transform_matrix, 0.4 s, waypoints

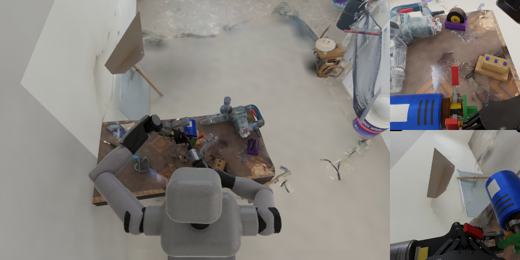R 493 95 243, 90 39 -19, -3 -39 -92, 0. L 487 92 189, 10 -57 -82, -99 -9 -6, 17. Camera -120 -3 1292, 52 3 -85, 1 -100 -3
right matrix: 0.437 -0.028 0.899 0.493 -0.834 -0.386 0.394 0.095 0.336 -0.922 -0.192 0.243; gripper: 0.000
left matrix: 0.041 -0.994 0.101 0.487 -0.818 -0.091 -0.567 0.092 0.573 -0.059 -0.817 0.189; gripper: 0.017

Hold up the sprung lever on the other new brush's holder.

right matrix: 0.435 -0.029 0.900 0.493 -0.835 -0.387 0.391 0.095 0.337 -0.922 -0.193 0.243
left matrix: 0.032 -0.994 0.107 0.490 -0.824 -0.087 -0.560 0.094 0.566 -0.070 -0.822 0.188; gripper: 0.013
